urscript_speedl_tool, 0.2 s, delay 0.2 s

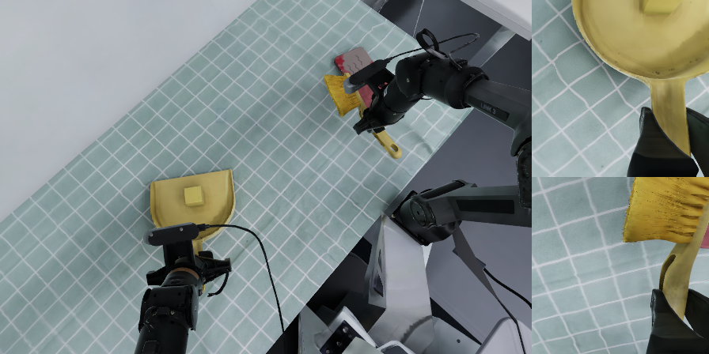R 237 684 317, -3 100 7, 84 -1 55, 22. L -136 686 28, -5 94 32, 99 0 16, 29. Camera 751, 0 96 27, 100 0 0

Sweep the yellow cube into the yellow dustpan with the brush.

speedl(in_tool([0.026, 0.141, 0.010, -0.03, 0.00, 0.37]), a=5) # right
rq_move(255) # right
speedl(in_tool([0.038, 0.084, 0.014, 0.21, 0.06, -0.43]), a=5) # left
rq_move(255) # left
